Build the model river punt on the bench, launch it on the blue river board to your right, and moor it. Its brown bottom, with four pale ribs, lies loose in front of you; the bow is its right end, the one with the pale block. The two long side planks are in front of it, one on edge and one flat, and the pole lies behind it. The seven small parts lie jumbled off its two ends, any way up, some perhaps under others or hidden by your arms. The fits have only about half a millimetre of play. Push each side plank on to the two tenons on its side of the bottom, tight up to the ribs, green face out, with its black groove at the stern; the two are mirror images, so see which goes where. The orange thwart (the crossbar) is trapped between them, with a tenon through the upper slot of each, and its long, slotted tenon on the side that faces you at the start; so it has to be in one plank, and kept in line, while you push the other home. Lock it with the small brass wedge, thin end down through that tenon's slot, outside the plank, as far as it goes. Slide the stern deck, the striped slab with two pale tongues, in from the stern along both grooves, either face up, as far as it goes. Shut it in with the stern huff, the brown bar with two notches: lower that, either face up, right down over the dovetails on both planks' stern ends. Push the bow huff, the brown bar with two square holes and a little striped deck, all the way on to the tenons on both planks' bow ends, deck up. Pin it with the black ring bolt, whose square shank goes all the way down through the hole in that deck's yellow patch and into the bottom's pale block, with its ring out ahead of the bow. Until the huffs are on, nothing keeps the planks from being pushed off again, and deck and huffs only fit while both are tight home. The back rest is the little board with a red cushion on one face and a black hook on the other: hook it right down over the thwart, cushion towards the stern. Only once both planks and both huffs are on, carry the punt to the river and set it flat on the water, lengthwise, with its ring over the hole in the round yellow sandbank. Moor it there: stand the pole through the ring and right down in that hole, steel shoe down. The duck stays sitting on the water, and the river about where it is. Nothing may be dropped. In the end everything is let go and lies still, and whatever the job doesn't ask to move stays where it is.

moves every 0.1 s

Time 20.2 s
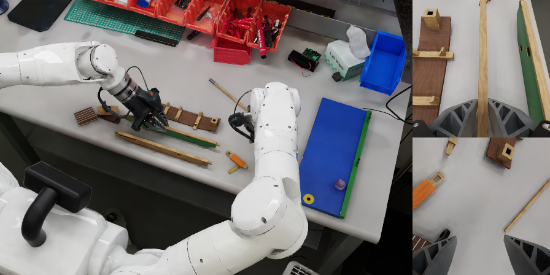C559 R536766423492593536494464593046e528675321 L471782431557579477465498406009e360699415

L501507499
L500505499
L501502500
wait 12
L500501499500500500514
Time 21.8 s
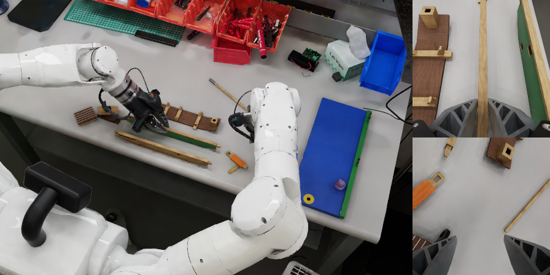C559 R536766423492593536494464593046e528675321 L472783431557579477465498406009e361699416

L500501499500500500508
L499501499500500500506
hold
hold
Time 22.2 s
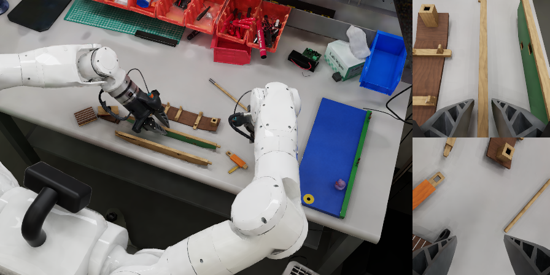C559 R536766423492593536494464593046e528675321 L471783430557579477465498406017e360699415

hold
L495486501
L489473501
L480473496500500497500
L473480489499500494500
